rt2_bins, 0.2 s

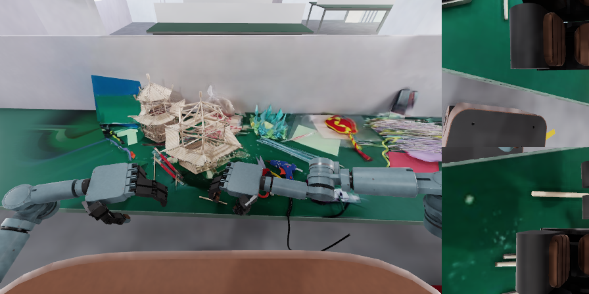R 359 -29 46, -7 -1 -100, -68 -73 6, 56, tips -74 -69 112, -85 -134 118, -62 -147 116, -14 -82 62, 5 -92 53. L 317 236 93, -4 -5 -100, 55 -83 2, 95, tips -78 63 115, -96 170 112, -73 184 109, -12 82 61, 8 91 53. Base. Camera 57 -2 596, 72 -1 -70, -1 -100 0

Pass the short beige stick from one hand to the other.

0 129 136 116 116 135 132 186 129 124 124 134 141 125 134 141 125 128 128 128 128 128 128 128 128 128 128 128 128 91 128 128 128 128 128 128 128 128 128 128 128 128 128 128 128 128 128 128
